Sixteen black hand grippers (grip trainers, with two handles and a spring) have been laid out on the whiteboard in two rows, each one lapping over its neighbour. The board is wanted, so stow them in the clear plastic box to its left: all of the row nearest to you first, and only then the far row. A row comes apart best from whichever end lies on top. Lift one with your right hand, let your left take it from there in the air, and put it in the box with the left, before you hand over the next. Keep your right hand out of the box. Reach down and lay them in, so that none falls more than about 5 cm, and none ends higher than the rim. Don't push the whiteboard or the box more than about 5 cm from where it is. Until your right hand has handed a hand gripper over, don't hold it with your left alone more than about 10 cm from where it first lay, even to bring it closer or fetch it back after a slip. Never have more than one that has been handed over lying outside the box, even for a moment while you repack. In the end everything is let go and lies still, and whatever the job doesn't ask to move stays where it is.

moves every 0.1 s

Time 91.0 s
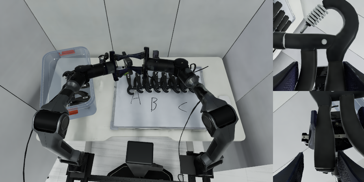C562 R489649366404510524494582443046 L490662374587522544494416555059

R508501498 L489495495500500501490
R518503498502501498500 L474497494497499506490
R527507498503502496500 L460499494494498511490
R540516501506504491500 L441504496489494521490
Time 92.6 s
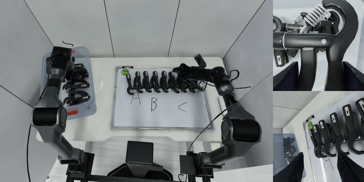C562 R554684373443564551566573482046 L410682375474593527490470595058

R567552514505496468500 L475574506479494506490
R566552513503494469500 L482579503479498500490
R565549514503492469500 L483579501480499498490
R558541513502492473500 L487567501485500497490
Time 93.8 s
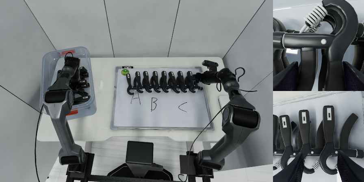C562 R586707377473584547595531498046 L404720375475597495488502599058

R506505504 L496508502
R504504503 L497507503
R503503502 L497507503
L497506502
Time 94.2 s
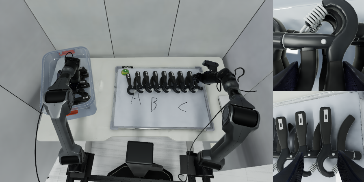C562 R587708378475584548595530497046 L404721375475597495488502599058

L497505502
L497504501
L497504500
L498503499
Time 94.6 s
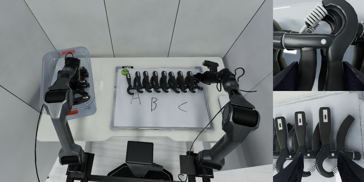C562 R587708378475584548595530497046 L404721376475597496488500599058

L498503499
L498502498
hold
L502497500
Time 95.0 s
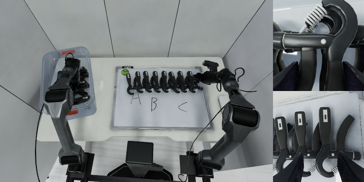C562 R587708378475584548595530497046 L403723376474596495487501599058

L502497500
L501497500
L501498501
L501498501
L501498501
L501498501
L501498501
L501498500
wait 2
R500504506 L500498500500500500520
R500508513499500501500 L500499500500500500520
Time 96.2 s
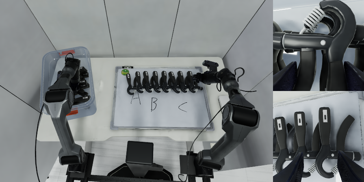C562 R587709379475584547595530497046 L403723375474596496487501599069

R500518528499500503500 L500498500500500500514
R499526539499500504500 L500498500
R495534543499500505500 L500496500
R492538543499500505500 L500494500
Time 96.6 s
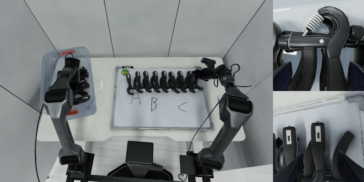C562 R589719391473584546594533496046 L403722376474596496487501599076

R490534535500500504500 L501486500500500500500
R488528527501499503500 L502478500501501500500
R489517517 L505467500504502501500
R491510512 L508458501506503501500
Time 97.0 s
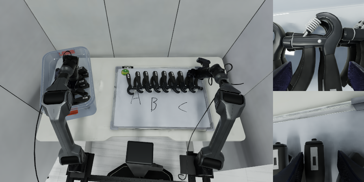C562 R587729399470584546593535496046 L403714376473596500488497599076

R494505506501500501460 L513450502510505502500
R495502503500500501460 L516445503513507503500
R496501501500500501469 L518441503515508503500
R497500501500500500474 L519441503516509503500
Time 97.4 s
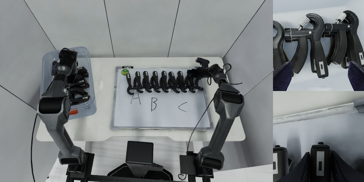C562 R586729400470583547593536496027 L408695377472594517494480598076

R497495501500500500474 L522446499516510500500
R498490500500500501474 L524451497515511497500
R498478499 L530460492512513490508
R498466497500500502490 L537467489510515484509
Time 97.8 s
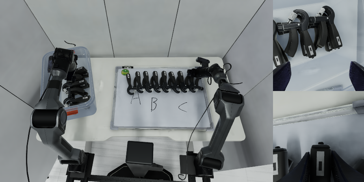C562 R587728400470583546593535496027 L416678375480591535504465593082

R488453493499502505490 L546476483508518478505
R478443489499503509490 L550482479507520474500
R460444484497505515490 L553484477507521471500
R443448480495506520490 L556484476508522469500
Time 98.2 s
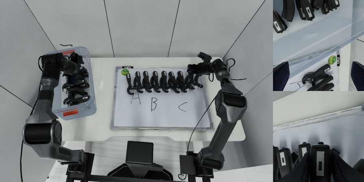C562 R580714398465581547589544490027 L431671367515589542511456589084

R428454475492507525490 L557482476511521468500
R420458472490507528490 L558480476513520467500
R419458471488506529490 L558479476515518467500
R419457471487505529490 L558477476516516467500
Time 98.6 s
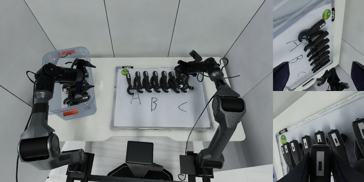C562 R559704392450574544575563480027 L447666358550575544512444582084

R420457470486504529490 L554476477517513467500
R420457469485503529490 L550475479517511468500
R420457468484501528490 L540478484515507472500
R420456468483500528490 L531480487513505477500
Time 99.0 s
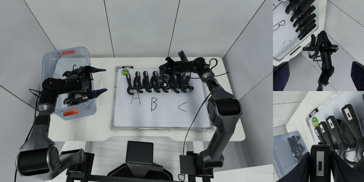C562 R531692385429561536550579464027 L464660348579542545498429570084

R421455468482498527490 L522485491509503483500
R421453468481497527490 L516488494507502488500
R422451469481495526490 L509492498504501493500
R422454469480494526490 L505496500502500496500
